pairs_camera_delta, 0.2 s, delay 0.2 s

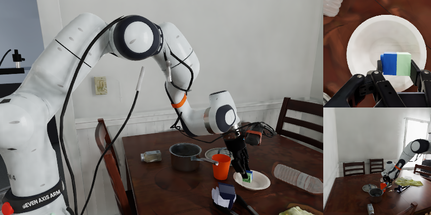R 339 262 836, 37 92 14, -54 34 -77, 43. Camera 527, -3 -97 -24

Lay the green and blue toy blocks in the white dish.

position x=+18 y=+21 z=+12 rotation rx=-0.1 ry=-1.8 rz=-1.4 grip=-41
